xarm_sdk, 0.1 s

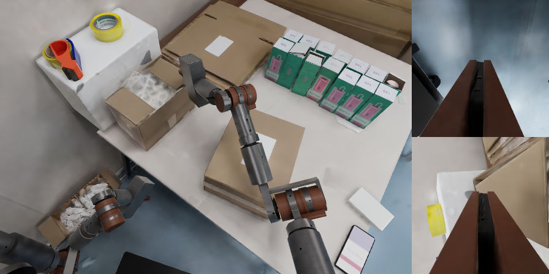R 711 99 1025, 64 63 -45, -32 -31 -89, 0. L 333 139 724, 32 -11 -94, 88 -33 34, 0. Camera 133 -151 1678, 47 14 -87, 29 -96 1
right.set_servo_cartesian([711.2, 99.1, 1025.0, -116.6, 0.3, -45.6])
right.set_gripper_position(0)
left.set_servo_cartesian([333.1, 139.1, 723.7, 160.2, -0.2, 69.8])
left.set_gripper_position(0)

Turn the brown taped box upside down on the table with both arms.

left.set_servo_cartesian([332.0, 129.3, 730.4, 160.0, 0.2, 69.8])
